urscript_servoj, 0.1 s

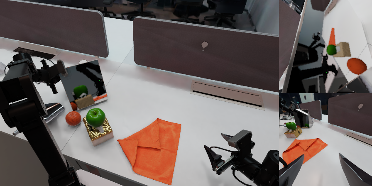R joints 5 52 17 16 -42 -13, 271 -158 155, 64 72 -27, 75 -67 -1, 87. L joints 51 110 93 -38 41 92, 405 579 153, 74 -13 -66, -59 -60 -55, 3. Camera -72 19 697, 66 21 -73, 30 -95 0
servoj([0.0870, 0.9015, 0.2989, 0.2845, -0.7262, -0.2256]) # right
rq_move(3) # right
servoj([0.8894, 1.9230, 1.6261, -0.6683, 0.7180, 1.5992]) # left
rq_move(248) # left

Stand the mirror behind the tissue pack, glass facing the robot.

rq_move(0) # right
servoj([0.8881, 1.9175, 1.6304, -0.6654, 0.7487, 1.5979]) # left
rq_move(255) # left
